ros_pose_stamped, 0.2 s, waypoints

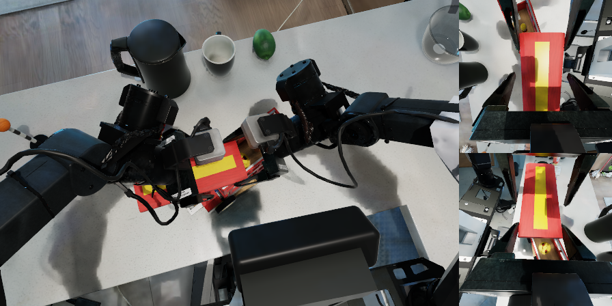R 299 17 271, -11 86 -51, 99 11 -3, 76. L 293 79 280, 4 -51 -86, -99 -11 2, 95. Camera 169 52 816, 26 -5 -96, -18 -98 0
right_pose: {position: {x: 0.2993, y: 0.0174, z: 0.2710}, orientation: {x: -0.584, y: -0.641, z: -0.322, w: 0.379}}
right_gripper: {position: 0.0760}
left_pose: {position: {x: 0.2931, y: 0.0794, z: 0.2800}, orientation: {x: 0.720, y: -0.641, z: 0.192, w: 0.183}}
left_gripper: {position: 0.0955}

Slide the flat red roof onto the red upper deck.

right_pose: {position: {x: 0.2996, y: 0.0174, z: 0.2709}, orientation: {x: -0.584, y: -0.641, z: -0.322, w: 0.379}}
right_gripper: {position: 0.0347}
left_pose: {position: {x: 0.2914, y: 0.0773, z: 0.2779}, orientation: {x: 0.721, y: -0.641, z: 0.187, w: 0.183}}
left_gripper: {position: 0.0542}
